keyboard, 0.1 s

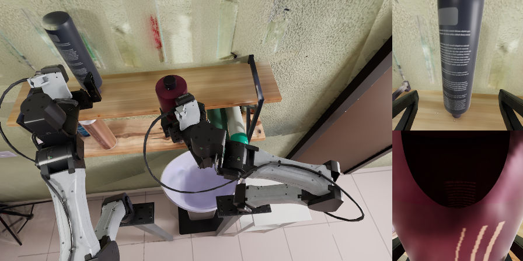R -68 475 359, -48 3 88, 88 -3 48, 77. L -354 428 422, -18 2 98, 98 -1 18, 97. Camera 884, -2 86 51, 100 2 0

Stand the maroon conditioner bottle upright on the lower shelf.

R> a23 f21 s3 q1 x41
